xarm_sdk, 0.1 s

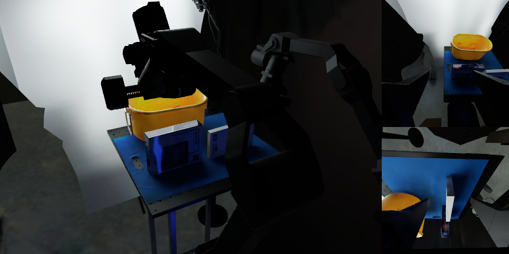R 454 -165 126, 1 40 -92, -100 -4 -2, 86. L 352 250 298, 78 -1 -62, -1 -100 -1, 86. Camera -239 433 556, 78 -40 -48, -46 -89 0
right.set_servo_cartesian([454.4, -164.9, 126.4, -178.5, 23.5, -87.1])
right.set_gripper_position(848)
left.set_servo_cartesian([352.1, 250.0, 298.2, -179.5, -51.6, -1.0])
left.set_gripper_position(846)

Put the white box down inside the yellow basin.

right.set_servo_cartesian([454.2, -161.6, 118.6, -178.7, 23.2, -87.2])
right.set_gripper_position(793)
left.set_servo_cartesian([360.8, 244.5, 292.7, -184.3, -49.8, 7.5])
